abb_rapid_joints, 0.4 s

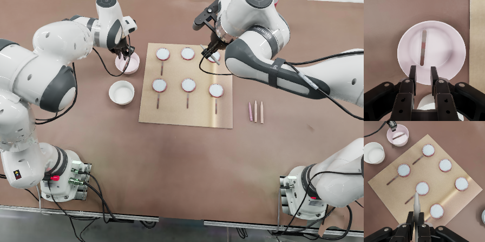R joints 48 -7 1 -117 1 127 -2, 388 -68 381, 18 22 -96, 78 -63 0, 10. L joints -64 25 41 -123 -21 138 0, 517 319 97, -3 4 -100, -16 -99 -3, 21. Camera -150 0 1206, 31 2 -95, 7 -100 1
T_ROB_R: MoveAbsJ [47.7,-6.5,1.3,-116.5,1.3,127.1,-2.4], vmax, fine, tool0;
T_ROB_R: g_MoveTo 9.5;
T_ROB_L: MoveAbsJ [-64.2,24.6,41.5,-122.8,-21.0,137.5,0.0], vmax, fine, tool0;
T_ROB_L: g_MoveTo 20.5;

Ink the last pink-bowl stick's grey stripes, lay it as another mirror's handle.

T_ROB_R: g_MoveTo 0.0;
T_ROB_L: MoveAbsJ [-62.1,25.1,39.7,-123.4,-22.6,140.4,5.6], vmax, fine, tool0;
T_ROB_L: g_MoveTo 20.3;
